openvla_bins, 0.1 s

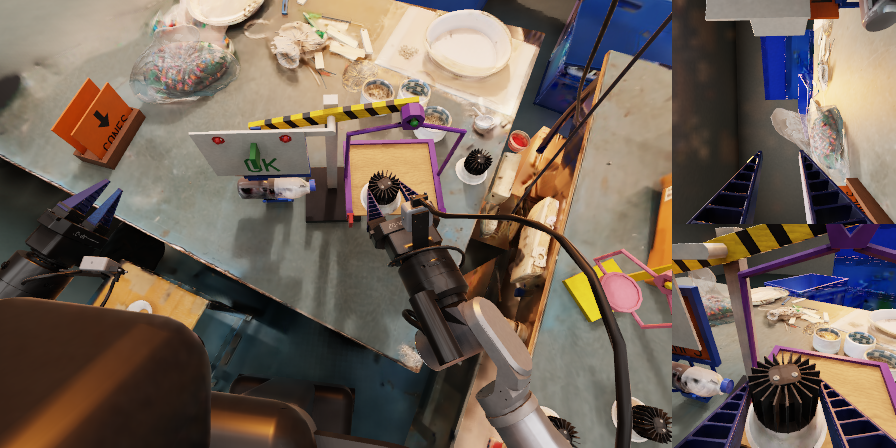R 92 -67 622, -33 -83 45, 94 -31 12, 59. L -411 -64 603, 52 -80 31, -1 35 94, 36. Camera 762, 0 -35 -94

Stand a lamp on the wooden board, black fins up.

129 130 130 128 128 128 108 128 128 128 128 128 128 89
